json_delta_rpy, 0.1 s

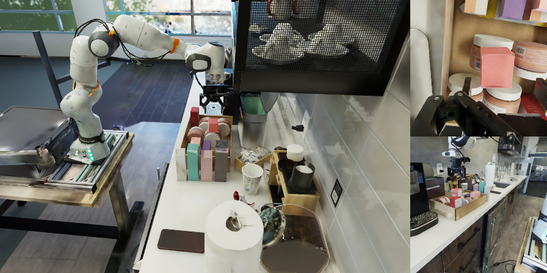R 627 102 201, -1 0 -100, -99 -15 1, 78. Camera 729 -1108 862, -10 83 -55, 99 12 0

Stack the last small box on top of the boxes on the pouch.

{"arm": {"position": {"x": 0.2, "y": -0.4, "z": -12.8}}}
